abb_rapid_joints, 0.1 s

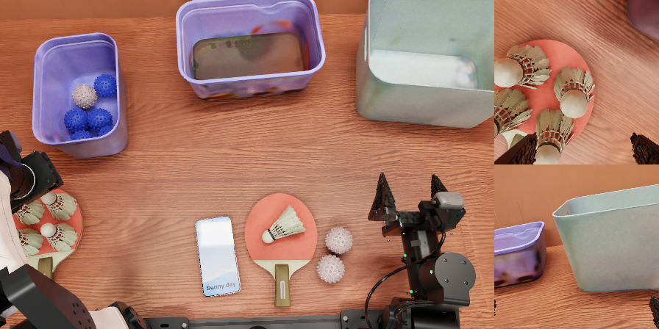R joints -7 1 0 -1 -8 9, 242 -258 183, 100 0 -3, -1 -99 -16, 93. L joints 32 88 69 -60 0 0, 264 410 142, 18 10 -98, 53 -85 1, 57. Camera 20 34 893, 35 -1 -94, -3 -100 0
T_ROB_R: MoveAbsJ [-6.8,0.9,-0.3,-1.3,-8.0,8.8], vmax, fine, tool0;
T_ROB_R: g_MoveTo 92.8;
T_ROB_L: MoveAbsJ [31.9,87.7,69.5,-59.8,0.1,-0.3], vmax, fine, tool0;
T_ROB_L: g_MoveTo 57.4;

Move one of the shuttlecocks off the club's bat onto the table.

T_ROB_L: MoveAbsJ [32.7,85.8,67.7,-60.0,-0.4,-0.4], vmax, fine, tool0;
T_ROB_L: g_MoveTo 56.1;
